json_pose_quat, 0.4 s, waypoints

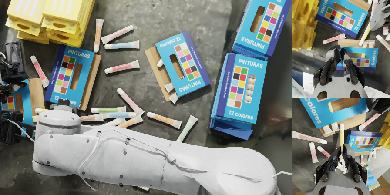R 334 206 30, 28 19 -94, 96 2 29, 4. L 396 312 32, 20 -55 -81, -94 -34 0, 0. Camera 234 4 1051, 16 2 -99, 13 -99 0
{"right": {"position": [0.334, 0.206, 0.030], "rotation": [0.037, 0.677, 0.714, 0.171], "gripper": 0.004}, "left": {"position": [0.396, 0.312, 0.032], "rotation": [0.174, 0.779, -0.548, 0.251], "gripper": 0.000}}

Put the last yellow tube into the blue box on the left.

{"right": {"position": [0.335, 0.227, 0.025], "rotation": [0.037, 0.677, 0.715, 0.172], "gripper": 0.002}, "left": {"rotation": [0.173, 0.779, -0.549, 0.250]}}
